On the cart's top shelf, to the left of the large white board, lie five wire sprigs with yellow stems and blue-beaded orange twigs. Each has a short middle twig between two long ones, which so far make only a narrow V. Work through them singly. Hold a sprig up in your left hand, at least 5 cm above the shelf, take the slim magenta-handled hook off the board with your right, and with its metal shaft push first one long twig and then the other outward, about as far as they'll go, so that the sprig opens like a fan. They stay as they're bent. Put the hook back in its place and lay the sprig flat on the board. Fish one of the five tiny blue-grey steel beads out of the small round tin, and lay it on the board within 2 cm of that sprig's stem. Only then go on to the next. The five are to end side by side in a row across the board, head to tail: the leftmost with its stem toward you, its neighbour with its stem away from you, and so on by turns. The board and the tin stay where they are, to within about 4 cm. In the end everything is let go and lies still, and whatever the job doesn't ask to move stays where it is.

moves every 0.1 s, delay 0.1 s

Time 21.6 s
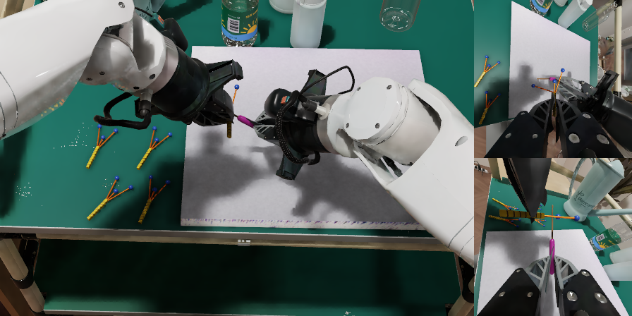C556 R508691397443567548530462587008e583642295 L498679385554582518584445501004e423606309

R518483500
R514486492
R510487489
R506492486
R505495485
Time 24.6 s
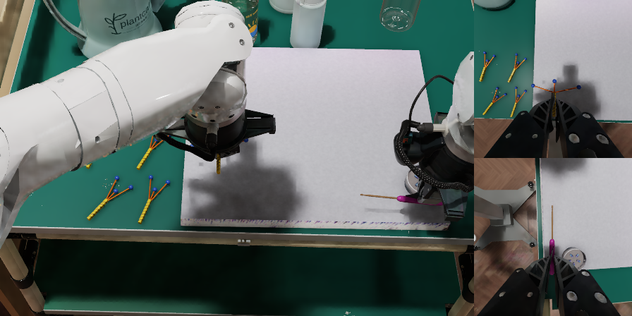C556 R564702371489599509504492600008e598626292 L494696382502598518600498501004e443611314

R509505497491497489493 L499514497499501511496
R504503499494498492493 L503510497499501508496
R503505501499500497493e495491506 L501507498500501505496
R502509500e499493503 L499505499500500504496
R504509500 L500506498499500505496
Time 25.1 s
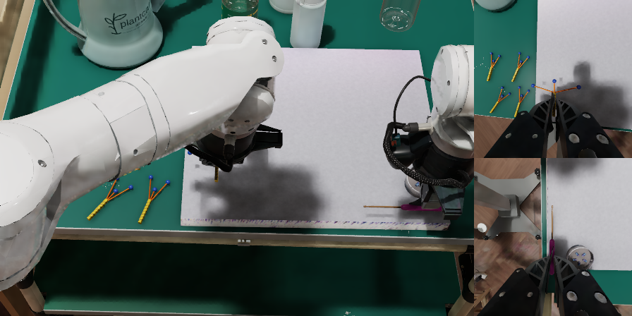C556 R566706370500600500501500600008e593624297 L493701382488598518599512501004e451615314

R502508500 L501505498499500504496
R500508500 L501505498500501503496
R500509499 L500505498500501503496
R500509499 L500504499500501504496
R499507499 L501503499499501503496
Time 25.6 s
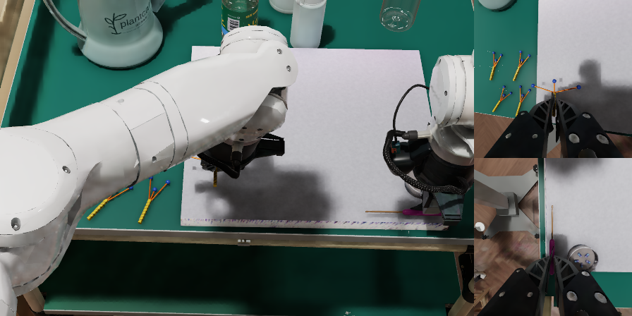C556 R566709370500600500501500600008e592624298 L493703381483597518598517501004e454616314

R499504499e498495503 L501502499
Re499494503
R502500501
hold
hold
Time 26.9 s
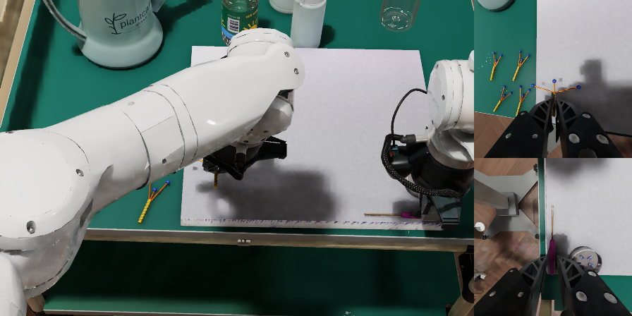C556 R566710370500600500501500600018e592623298 L493703381481597517598519500004e456617314

hold
R500493500
R500486500
R501484503500492499500
R502487506501485498500
R503491512502483497500
R504493516501482497500
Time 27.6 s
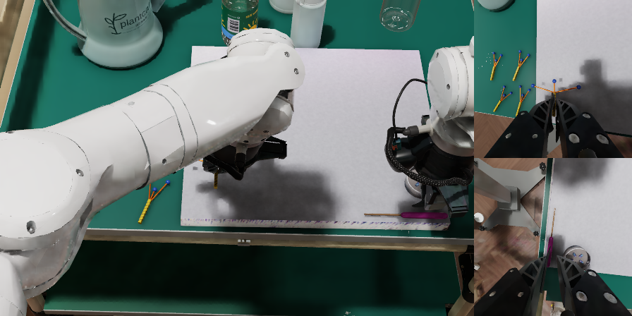C556 R566705371502600501486499599018e591620299 L493703381481597517598519500004e456617314

R504494519501482497500e482490512
R505495519501485496500e481490512
R506496513501491497500
R504497509500494498500 L500506500
R505498507500495498500 L500510500501499500496
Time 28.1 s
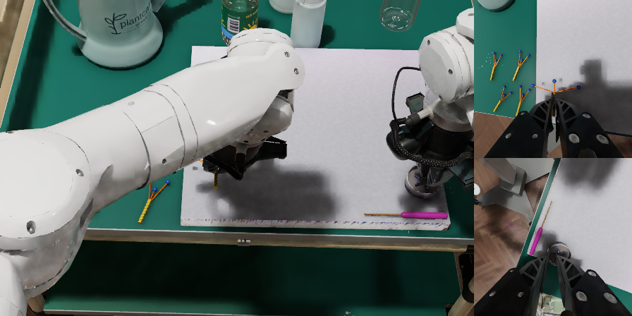C556 R567702379505600503461499592018e584617304 L493704381481597517598519500004e456617314

R502498506500495498500 L500511499
R503499505500496499500 L500509500500499499496
R502499505500496499500 L500508501
R503498505501496499500 L499507501
R502498505501496499500 L500508500
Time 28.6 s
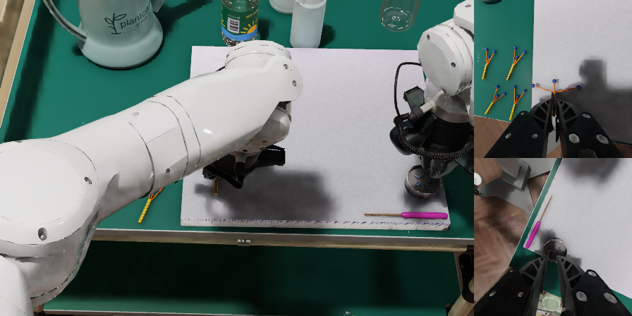C556 R568702382507600504453500588018e581617306 L493708381482597517598518501004e457619314

R502499504500497499500 L500507500
R501500502e495495503 L500504500
Re498495501
R504499501
hold
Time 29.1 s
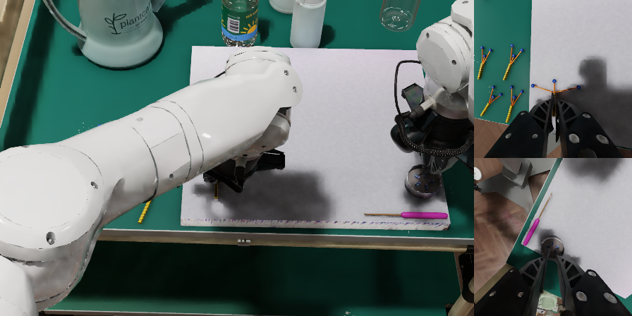C556 R569701383507600504450500587018e579615306 L493710381482597517598518501004e458620313

hold
hold
hold
R498505497500500500493 L500501500500500499514
R495510496500500500493 L500500500500500499508
R495513495 L499494500500500500505
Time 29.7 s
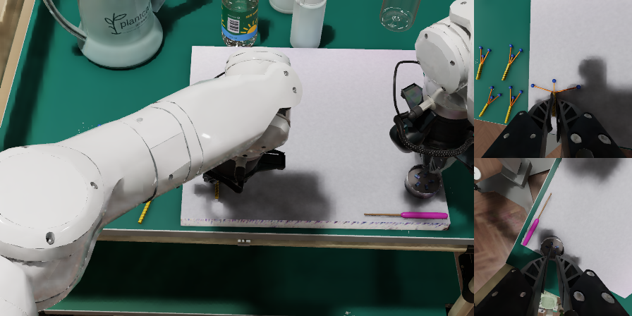C556 R568702383507600504450500587014e579616306 L493711381482597518598518501009e458620313

R496512496 L500487500
R497511498 L499480502498506496500
R499509499 L498478502496510493500
R501507499 L495482504497507495500
R501505500 L497485503498506496500
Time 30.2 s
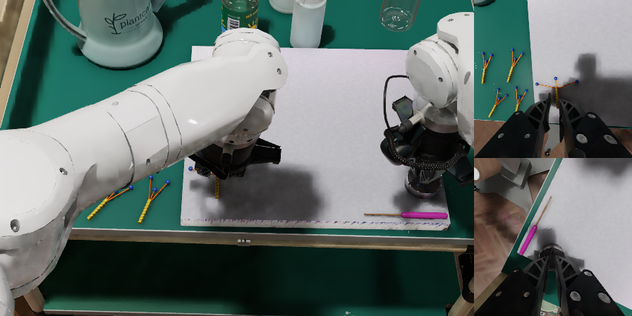C556 R566707382507600504450500587012e579618306 L492705380488598514599513491012e453616314

R501504500 L498487501498506496500
R501503500 L496487503499504497500
R501503500 L498489502499503498500
R501503500 L499490502499503498500
R500503500 L500490502499504497500
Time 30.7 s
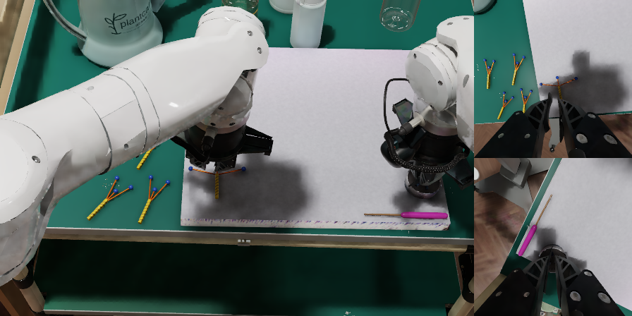C556 R567708382507600504450500587012e578618306 L491700380493599511598509482012e449613314

R501503500 L499489502499504497500
R501503500 L499491502499502498500e497488501
R501502500 L500494502e500490501
L498496503
L500498501
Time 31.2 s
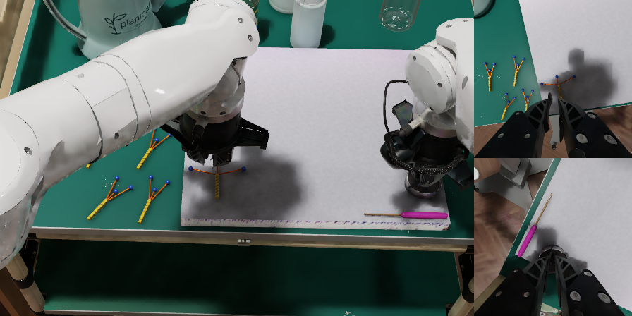C556 R567709382507600504450500587012e578619306 L490697380496600509597506478012e448610315

L501498501
L501498501
L500498501
hold
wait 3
R500500500500500500488 L500500500500500500504
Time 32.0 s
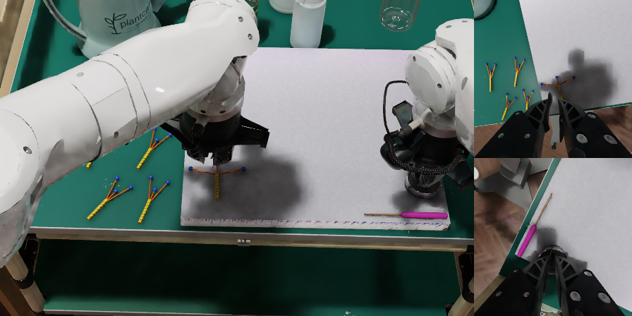C556 R567709382507600504450500587012e578619306 L491697381496600509597505478012e448610315

R500500500500500500488
hold
hold
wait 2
R500495500 L492501498
R500491500 L484502495500501499500
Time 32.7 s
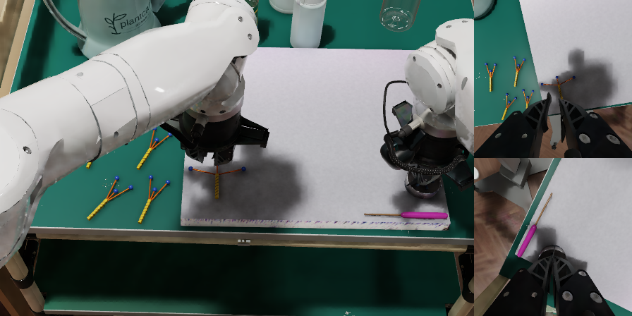C556 R567709381507600504450500587003e579618306 L490697380497600509597505478015e446610314

R500485501 L479503495
R500482502 L479503494500501499500
R485482501503502501497 L481503495
R472483501505505502497 L482503496499501500500e488490497
R469486500505503503497 L487502496e493489498
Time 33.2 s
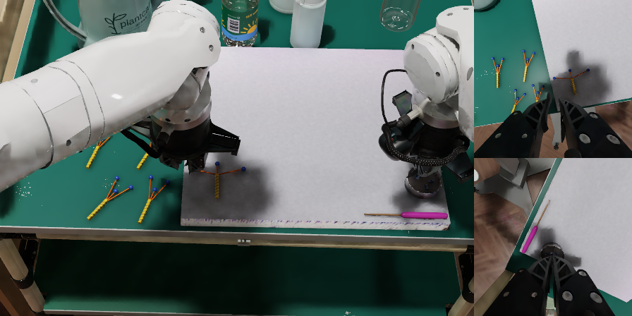C556 R562702382508599507453498588003e580616306 L481699378499600508597502476015e437609313

R468491500504502503497 L485501497500501501500
R466495499503502502497 L485502496
R463497499502502502497 L485502496500501500500
R464498499502502502497 L486502496
R463499499503502502497 L485502496499501500500e492490497
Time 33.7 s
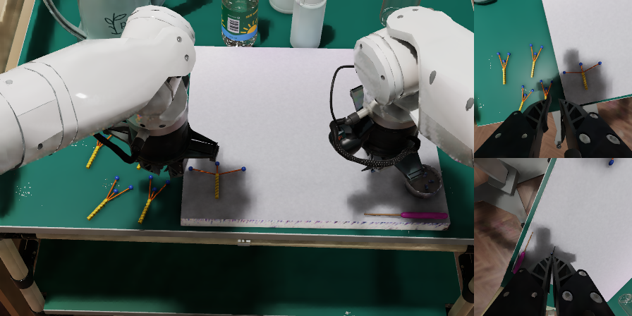C556 R546700382505599512458491590003e578615307 L474699376499600509597503475015e432606312

R464501498 L486502496e494488498
R464502498501501502497 L483501498500501500500
R464502499502502502497 L484502496
R466502498502502501497 L484503495
R466502498502502501497 L487502495500501500500e495491497
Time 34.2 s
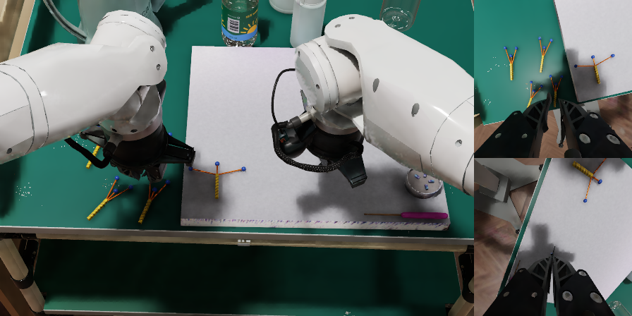C556 R530701382504599516460487591003e570616309 L468700375501600508596501473015e427604310

R464503499502502502497 L486502496e495489497
R466503499 L483501497500501501500
R466503498501502501497 L484502496
R466503499502503501497 L485502496499501500500
R468503498502502502497 L487502496e497492498
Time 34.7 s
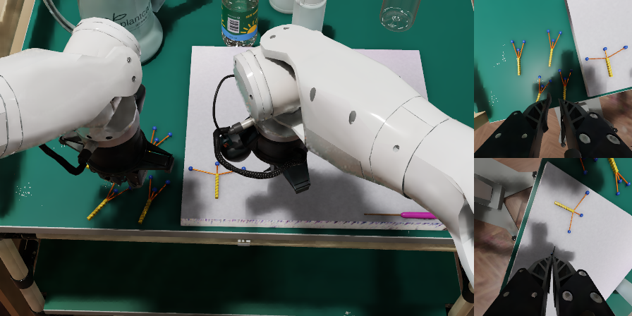C556 R513703382503598519463484591003e560618311 L461701373501600507596501472015e424601309

R481502499 L491502497e501490500
R485501500 L492501498
R485501500501501501497 L494501498500501500500
R483501498 L493501498
R487501499501501501497 L493501498e503491500
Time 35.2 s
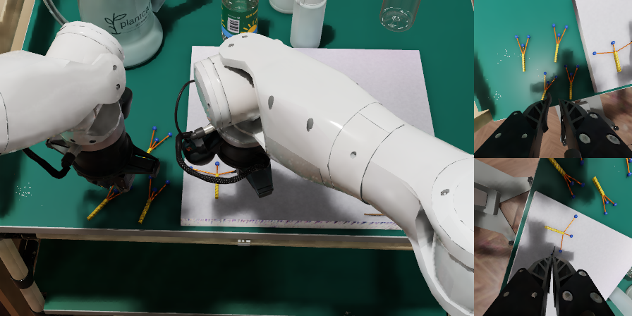C556 R503704382502598521464481591003e552620311 L457702372502600507596500471015e423598308

R489501500 L495501498e506489501
R492501500 L495500500
R492500500500501501497 L496500499
R492500500 L497500499
R492500500 L496500499500501500500
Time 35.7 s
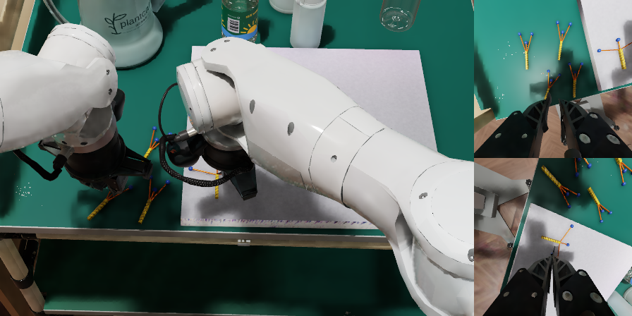C556 R498704382501598522465480592003e548620310 L455702372502600507596500471015e423596308

R493500499500501500497 L496501499e506492502
R496500499 L497501499e507492502
L498499501
hold
hold
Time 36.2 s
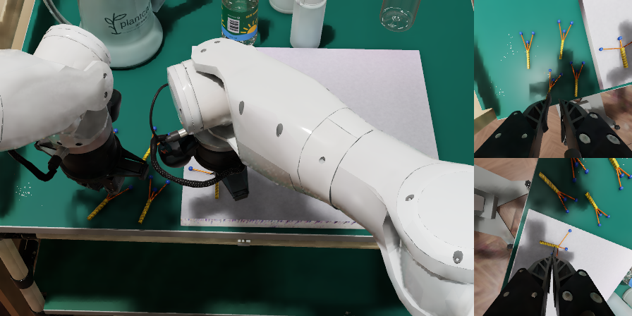C556 R496704382502597522466480592003e545621310 L454702372502600507595500470015e424594308

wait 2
R501504501
R502508502
R501509502
R500506501
R500506501
R500507501
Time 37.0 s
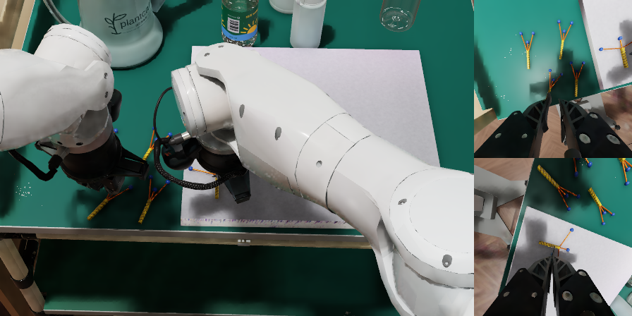C556 R496708383501598522467480592003e544623310 L454702372502600507595500470015e425594308

R500508500
R500508500
R499505500
hold
hold
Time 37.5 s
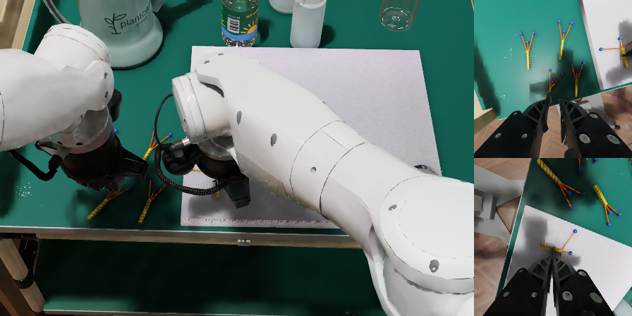C556 R496710383501598522467480592003e543624309 L454702372502600507595500470015e425594308

hold
hold
R500500500501500500514
R500500500501500500508
hold
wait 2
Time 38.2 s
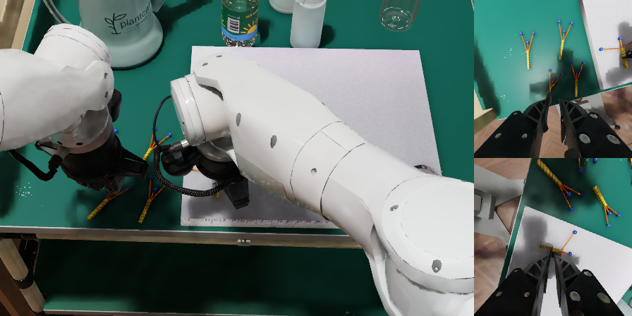C556 R496710383501597523466479592011e543624309 L454702372502600507595500470015e425594308

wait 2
R500493500
R500486500
R513480499497504501500
R525480497494508503500
R525484499496508502500 Le508493502
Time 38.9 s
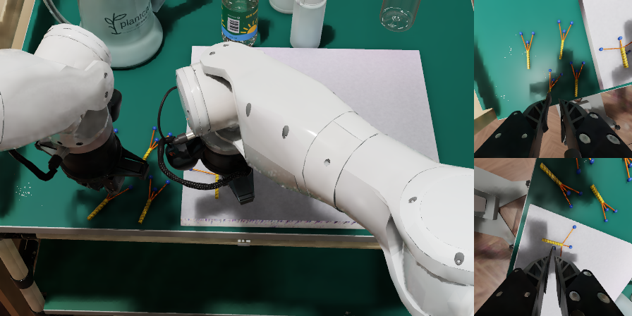C556 R500706382502598519470482594011e548621310 L454702372502600507595500470015e425594308

R524490497497506502500 Le510491503
R527494493496504502500 L498499501
R533496496497505501500
R530496495498504501500
R531497494497504501500
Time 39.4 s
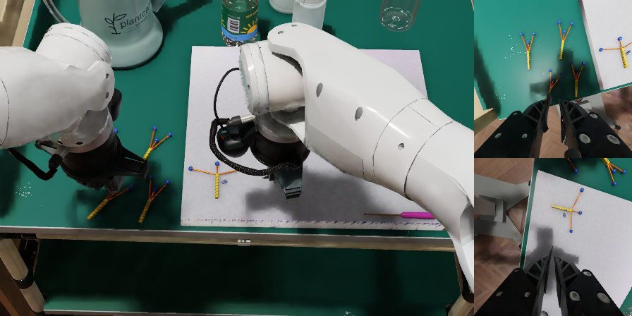C556 R517703379501599513481487597011e564619310 L454702372502600507595500470015e427591309

R532498495497504501500 Le510493502
R531498495498503501500 Le511492503
R532498494498503501500
R531498495498504501500
R531499495497504501500 L507504500
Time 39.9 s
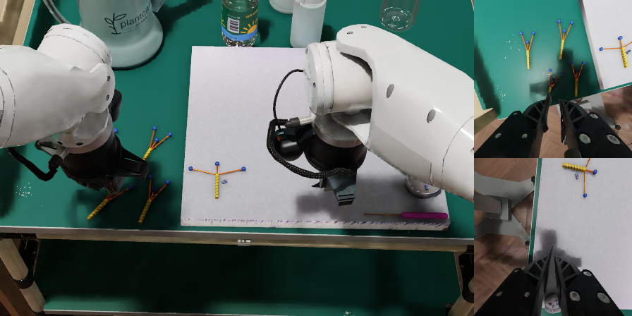C556 R533703376501600509488491599011e576618307 L454702372502600507595500470015e429590309

R532499495497503501500 L514507501
R532499496498503501500 L516508500
R532499495498504501500 L522511501e521503508
R532499495498504501500 L527513502e525506509
R529498496498503501500 L526514501
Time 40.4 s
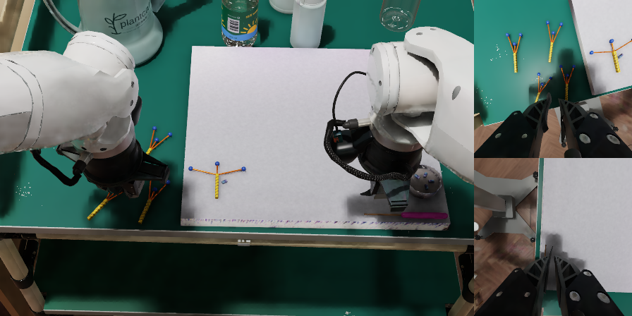C556 R552703373501600504495496600011e586617303 L464706372502600507596500470015e435592311

R517498497 L515509501
R513498498499502500500 L507508501
R513498497498502500500 L501509502
R515498498 L501510500
R513498499499502501500 L501508500
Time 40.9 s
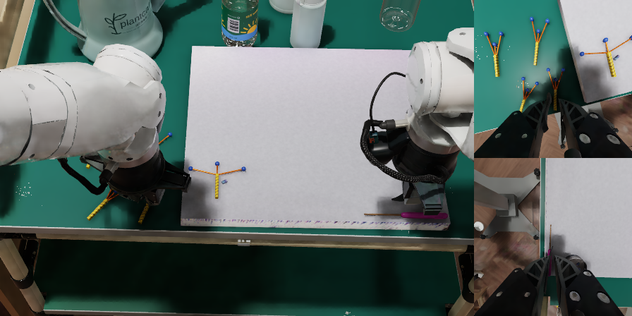C556 R560703371501600502498498600011e591616300 L467711372502600507596500470015e439596313

R510498499 L501506501
R508498499e502492500 L501505501
R506498499499501500500e501491501 L501504501e509500502
R509498500 L501504501e510499502
R507499500 L500503502
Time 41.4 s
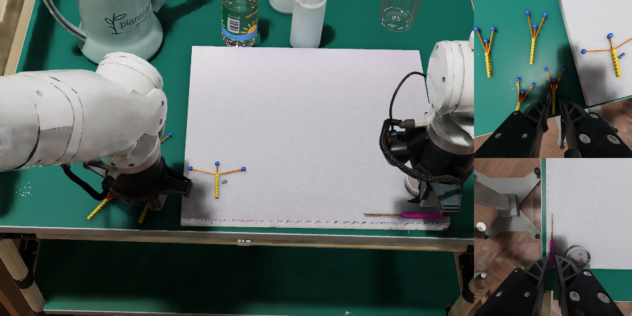C556 R565703370500600500500500600011e593615299 L468713372502600506595500470015e441597313

R506499499 L500502502
R503499500 L500502501
hold
R499498500
R498498500
